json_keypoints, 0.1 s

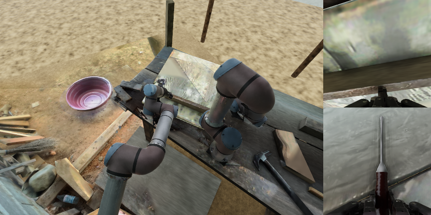R 64 -743 24, -5 -21 -98, -97 24 0, 24. L 534 -470 80, 2 -68 -74, 100 2 0, 0. Camera 15 168 1102, 38 -41 -83, -73 -69 0
{"right": {"points": [69.7, -717.4, 140.9, 85.1, -748.1, 23.8, 42.3, -737.4, 23.7]}, "left": {"points": [531.3, -388.5, 168.6, 543.6, -469.4, 80.3, 523.6, -469.9, 80.2]}}

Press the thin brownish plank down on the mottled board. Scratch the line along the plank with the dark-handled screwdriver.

{"right": {"points": [69.5, -718.8, 213.1, 73.2, -747.0, 96.1, 53.7, -742.1, 96.0]}, "left": {"points": [530.7, -388.4, 163.5, 542.7, -468.4, 74.2, 522.7, -468.9, 74.2]}}
